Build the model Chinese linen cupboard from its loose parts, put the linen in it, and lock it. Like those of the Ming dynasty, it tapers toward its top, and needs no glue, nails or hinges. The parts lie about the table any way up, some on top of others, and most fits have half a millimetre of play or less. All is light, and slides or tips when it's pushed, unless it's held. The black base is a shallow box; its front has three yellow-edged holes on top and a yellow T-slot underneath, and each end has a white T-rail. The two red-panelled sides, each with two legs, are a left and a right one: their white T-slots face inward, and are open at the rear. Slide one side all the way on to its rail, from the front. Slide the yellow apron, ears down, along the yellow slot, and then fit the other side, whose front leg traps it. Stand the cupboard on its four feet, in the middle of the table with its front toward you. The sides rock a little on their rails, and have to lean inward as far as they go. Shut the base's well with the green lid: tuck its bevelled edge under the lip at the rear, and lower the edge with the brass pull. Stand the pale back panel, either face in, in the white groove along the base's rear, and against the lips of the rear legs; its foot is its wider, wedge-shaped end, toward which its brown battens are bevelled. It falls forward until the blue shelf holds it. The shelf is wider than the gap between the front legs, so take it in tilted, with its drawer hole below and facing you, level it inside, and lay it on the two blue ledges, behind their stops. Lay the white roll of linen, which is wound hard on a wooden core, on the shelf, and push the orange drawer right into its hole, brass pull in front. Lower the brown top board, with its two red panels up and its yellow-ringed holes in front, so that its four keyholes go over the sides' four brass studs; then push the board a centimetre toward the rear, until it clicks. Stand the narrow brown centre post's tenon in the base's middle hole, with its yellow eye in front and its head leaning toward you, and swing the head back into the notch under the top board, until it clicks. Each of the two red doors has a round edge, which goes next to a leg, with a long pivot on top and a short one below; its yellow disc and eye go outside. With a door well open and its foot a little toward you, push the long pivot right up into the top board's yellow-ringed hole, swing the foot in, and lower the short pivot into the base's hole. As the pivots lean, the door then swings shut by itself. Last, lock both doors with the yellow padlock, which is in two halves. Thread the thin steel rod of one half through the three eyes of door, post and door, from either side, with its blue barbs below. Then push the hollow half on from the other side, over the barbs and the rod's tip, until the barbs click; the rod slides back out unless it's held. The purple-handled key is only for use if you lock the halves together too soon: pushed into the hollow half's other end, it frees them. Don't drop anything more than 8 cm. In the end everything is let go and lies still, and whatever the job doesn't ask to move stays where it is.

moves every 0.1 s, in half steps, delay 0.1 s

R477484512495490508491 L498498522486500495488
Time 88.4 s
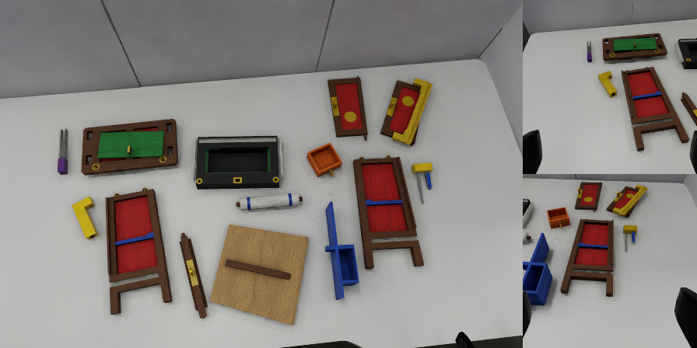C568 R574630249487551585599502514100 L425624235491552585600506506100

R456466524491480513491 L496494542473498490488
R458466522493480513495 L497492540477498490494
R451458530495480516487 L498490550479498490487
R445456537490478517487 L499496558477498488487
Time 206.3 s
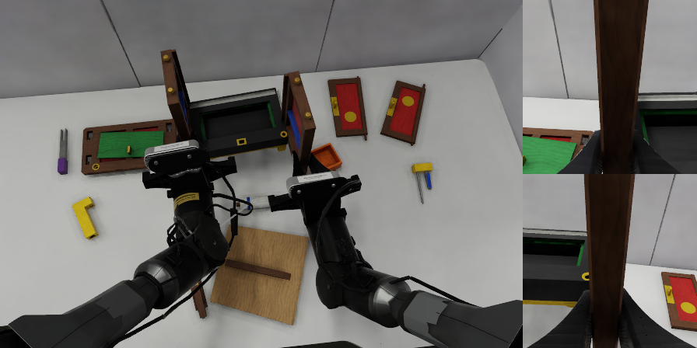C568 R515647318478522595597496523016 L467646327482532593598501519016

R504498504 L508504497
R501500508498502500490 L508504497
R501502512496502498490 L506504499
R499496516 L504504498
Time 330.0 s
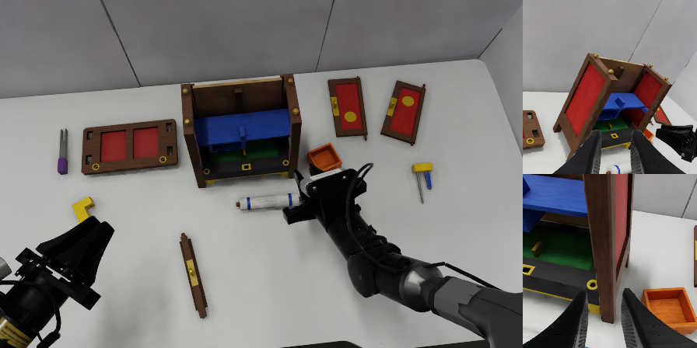C568 R519661316462545581591504540023 L446623282551516585581458459019

R543542516487496491500
R546540520487498491500
R548542520487498491500
R542536522489498491500
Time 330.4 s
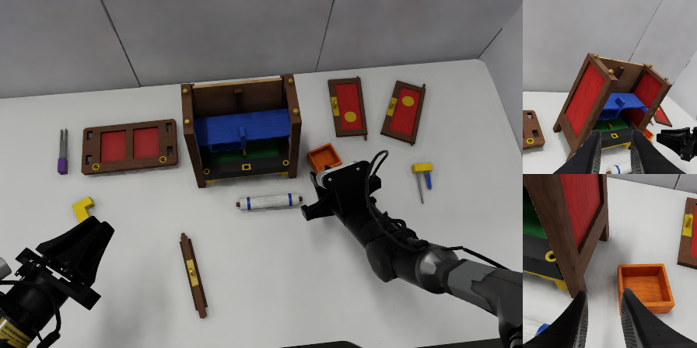C568 R527669318464555575591502541023 L446623282551516585581458459019

R533524515493498493500
R525516508494498496500
R522512504496498498500
R518512504496500498500
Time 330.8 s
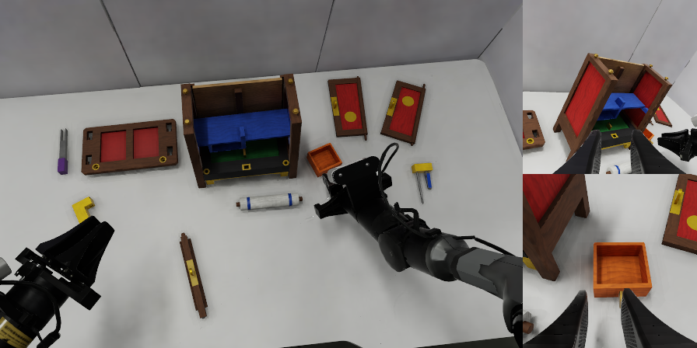C568 R533673319466561572591501542022 L446623282551516585581458459019

R516512501
R516512499496500498500
R516512499496500498500
R516512497496500498500
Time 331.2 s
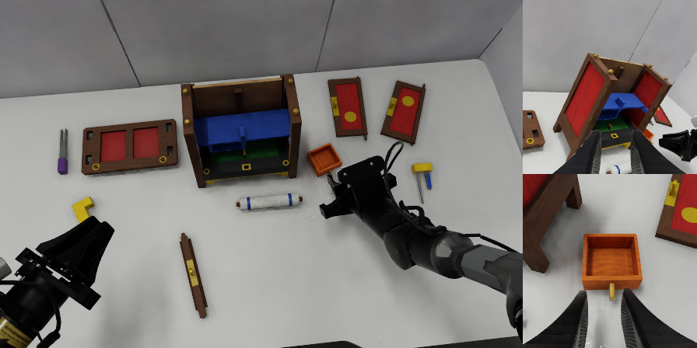C568 R535675319467563570591501542022 L446623282551516585581458459019

R514510499
R508508499
R504504500
hold
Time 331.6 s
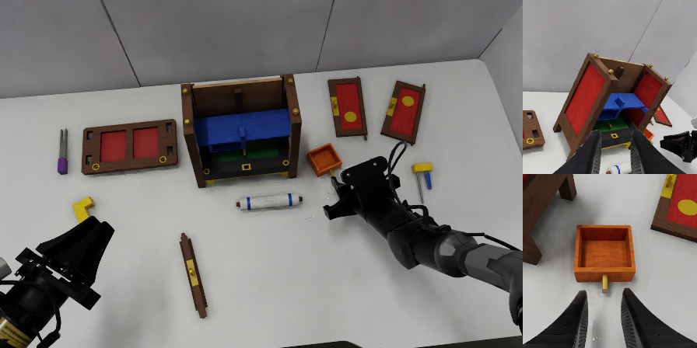C568 R537676319467564569591500543022 L446623282551516585581459459019

hold
hold
R497510516
R492516525502498502500
R489512531
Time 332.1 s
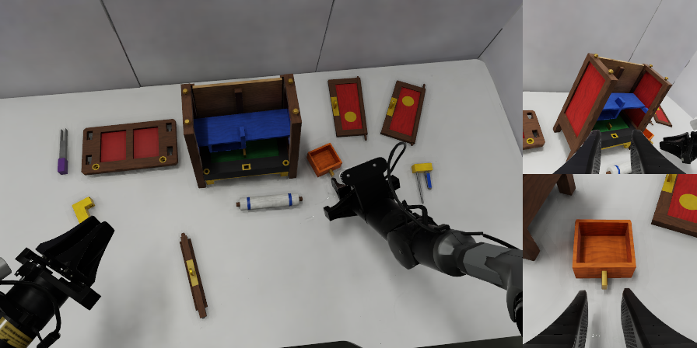C568 R538678319468566568591501543022 L446623282551516585581458459019

R489508531506498503500
R490506527508500503500
R490506525506500503500
R492500521506500503500
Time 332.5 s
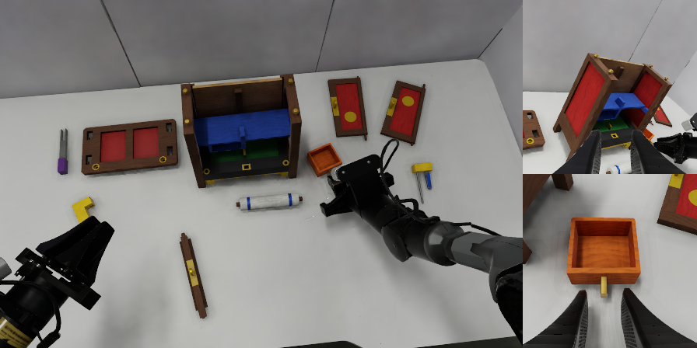C568 R537682322467566568590501543022 L446623282551516585581459459019

R494500518
R495502514504500500500
R493504511
R493506511
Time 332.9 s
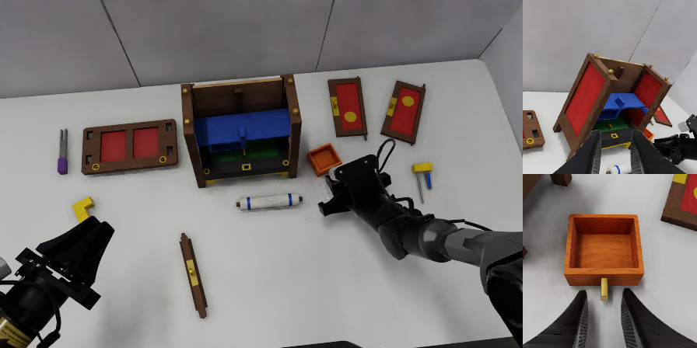C568 R536684323467566567590501543022 L446623282551516585581458459019

R493500511
R493494513
R495490514
R495488514
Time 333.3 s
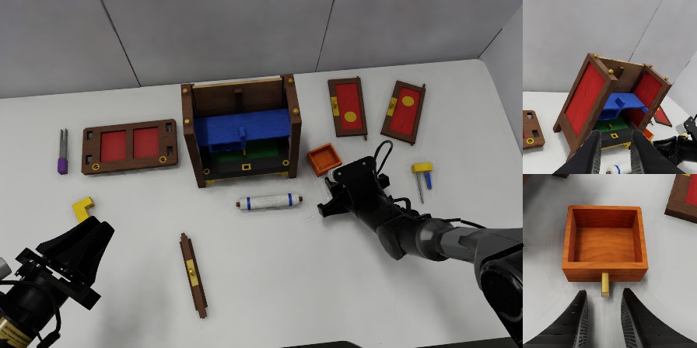C568 R536686323467566567590501544022 L446623282551516585581459459019

R495488512
R495488512
R495492510
R497494506
R498496504
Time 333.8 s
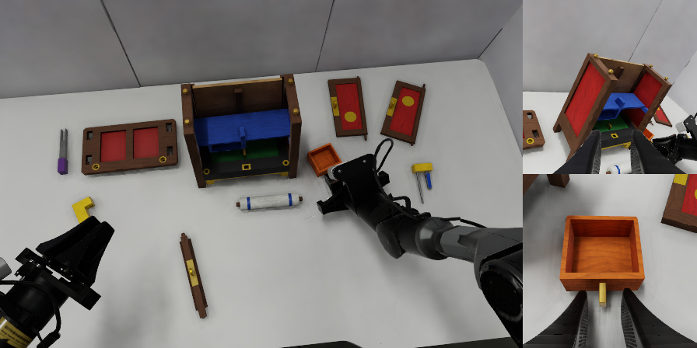C568 R536685324467565569590501543022 L446623282551516585581459459019

hold
hold
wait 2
R500502498498500500478 L490502523503494514500
R500502498498500500478 L480504548504490526500
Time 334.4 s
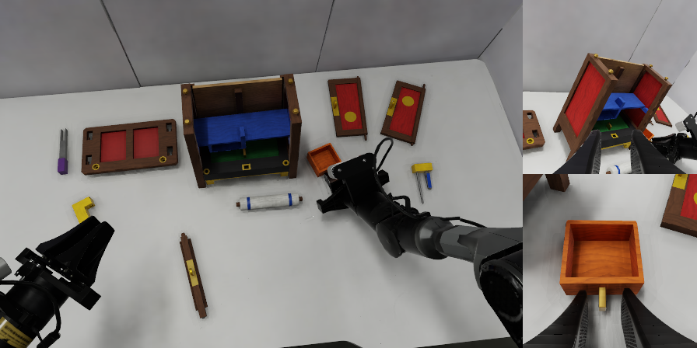C568 R536685324467564569590501543016 L446622283550516585582459459019

R500500498498500500491 L470508566503484538500
L466512569500480542500
L471516560496480546500
L475518552494480546500
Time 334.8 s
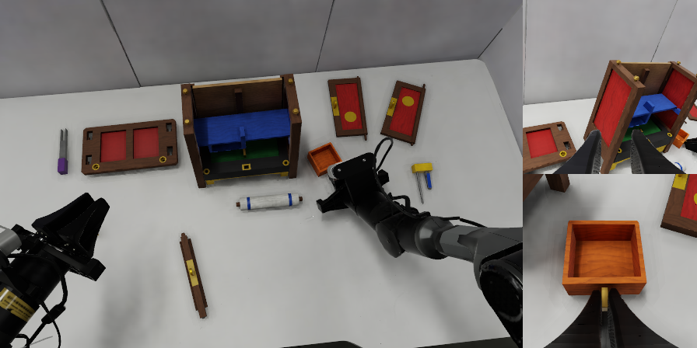C568 R536685325467564569590501543004 L443623292541523588590477464019

R498480498 L484518543492484545504
R498458498 L491520535488486545500
R509436493502502502497 L506520525484492545505
R519422492505502506497 L519518516480496544500
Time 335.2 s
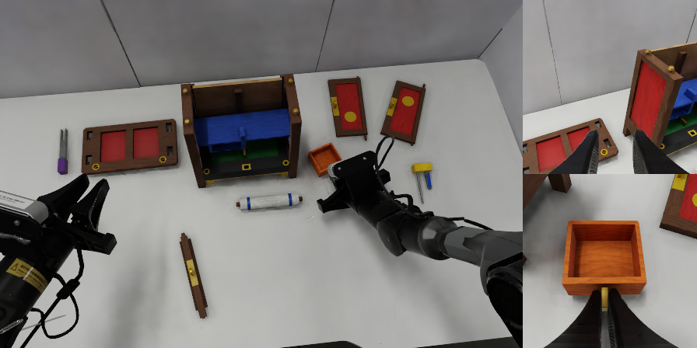C568 R536683324467566568590500543004 L441625298529533590595497470022

R526418482511502513497 L532516503479502538500
R530420474513500517497 L539514495479504534500
R530424473514500519497 L541514489480506528500
R524418472518498524497 L547512486482510527500
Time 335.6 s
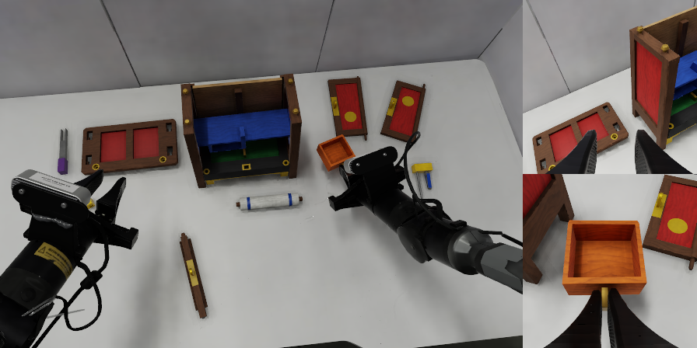C568 R539669321464561571591504542004 L448626299521548585593516468025

R521414470520498528497 L556510483480516524500
R517416467520496530497 L558508483480516520500
R513414465520494530497 L566506480480520518506
R509414463519492532497 L572506478480522518506
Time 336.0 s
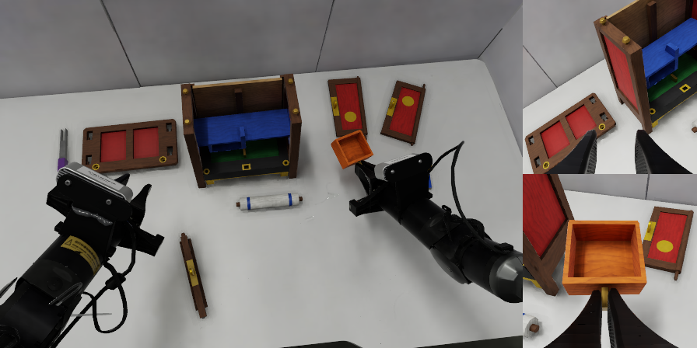C568 R543658317457550575590512543004 L456626298521556580588524460025

R507418464518492530497 L570504480482522519500
R505418462516488529497 L573506486482522519500
R503416460514486529497 L575508490485522517500
R501420460512486529497 L575510492485522517500
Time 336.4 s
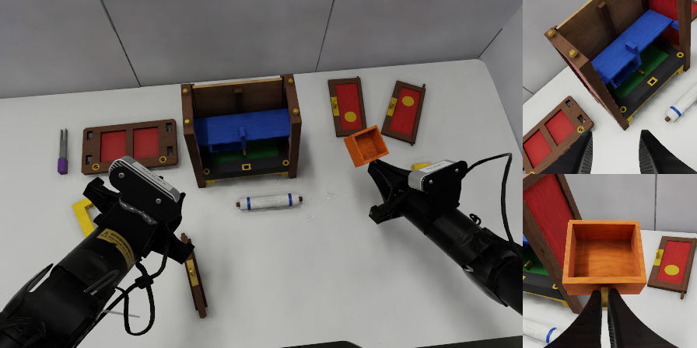C568 R545643311447534578585523548004 L469626295525566571579529446030

R500420454510482527497 L572516500486522519500
R502420450508480525497 L571520510486522521500
R502422448508480525497 L569524514486522521500
R497442442500478520497 L562538523486522523505
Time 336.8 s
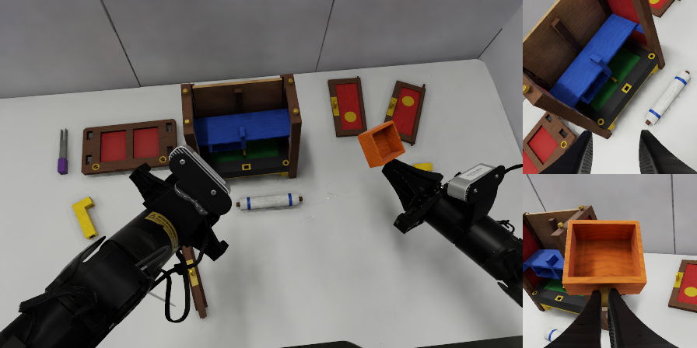C568 R546630305437522575577531556004 L481628297527572564568533435030

R496460435497480516497 L555550533486520525505
R496474435493482511497 L547554534486518525500
R496488455493486507497 L535562535486516527500
R496494476496492504497 L525568536486516527500
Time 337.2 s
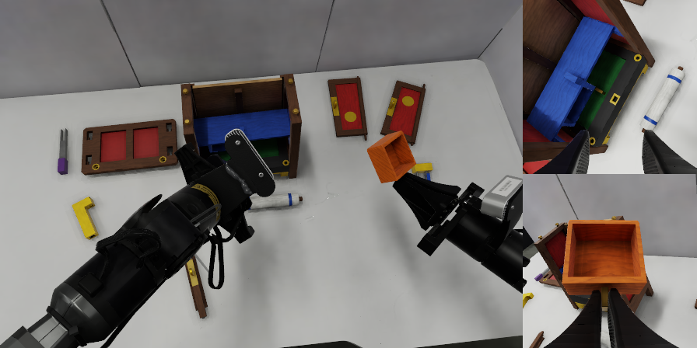C568 R546623296429517568569538562004 L490635304523579556556536426035

R497498488 L519572536486514527500
R499498492 L511578533482514527500
R499498494 L503582530482514527500
R501498494 L500578524482514525500
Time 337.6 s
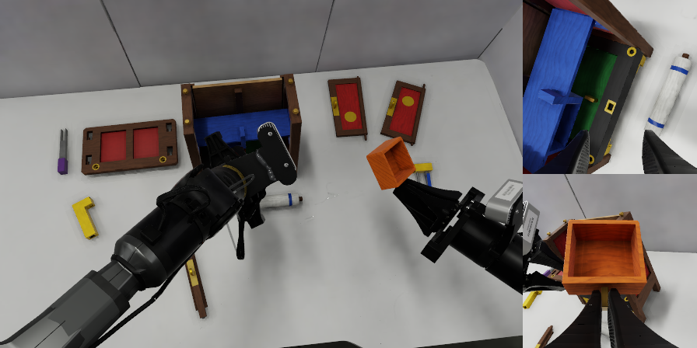C568 R546622295428518567567539563004 L494647310516586549544538419035

R499500494 L499582516480514524500
R498500496 L499584512476516526500
L500572504478514522500
L501566492478516520500
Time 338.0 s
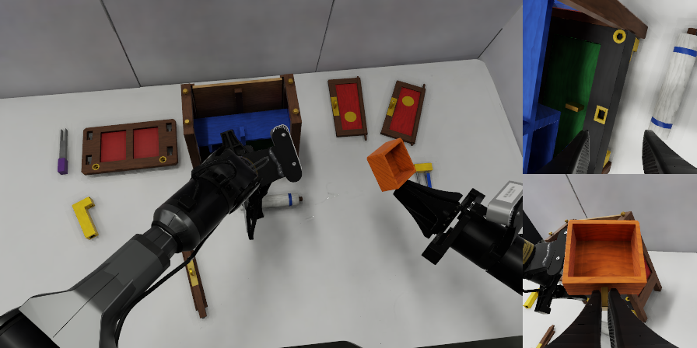C568 R546622294427517566567540563004 L494661315508592539532534412035

L505558484479516516500
L508552481479516514500
L508538481483512513500
L510526477485512509500
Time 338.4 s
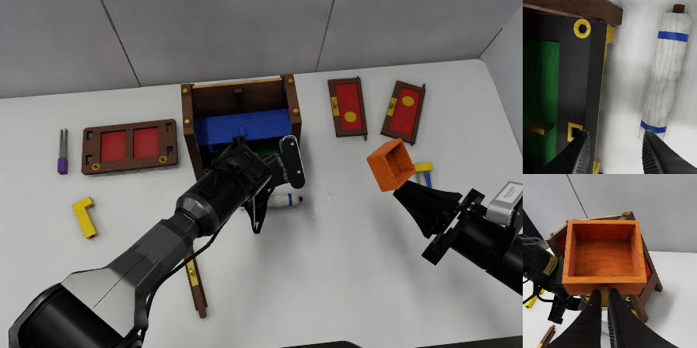C568 R546622294427517566567540563004 L494670314503596529522528406035

L514518475487512507500
L516516473487512507500
L516516475487510507500
L514514475488510505500
